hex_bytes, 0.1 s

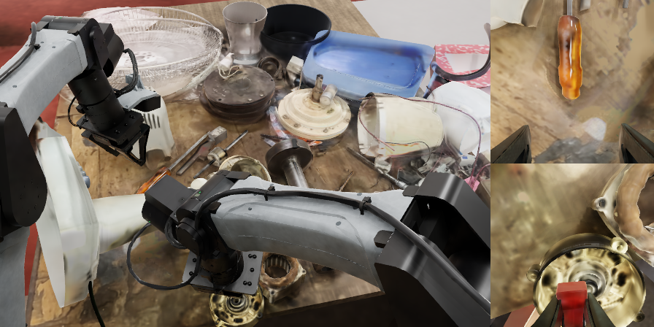R -26 600 290, 5 98 17, 98 -2 -19, 16. L -216 551 522, 16 99 2, 85 -13 -52, 60. Camera 681, 0 74 67, 100 0 0

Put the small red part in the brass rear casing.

7E97F480A80A7F6806FFF80080080080080080063B
